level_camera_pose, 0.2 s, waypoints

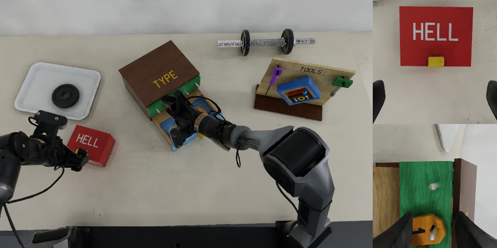R -51 766 381, -70 39 60, -24 -92 32, 42. L -313 709 210, 7 97 25, 96 0 -27, 104. Camera 865, 0 92 38, 100 -1 0
R487691345430539560476408532042 L422677302507597525596500473104

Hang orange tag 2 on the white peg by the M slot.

R487691345430539560476408532043 L422677302507597525596500473105
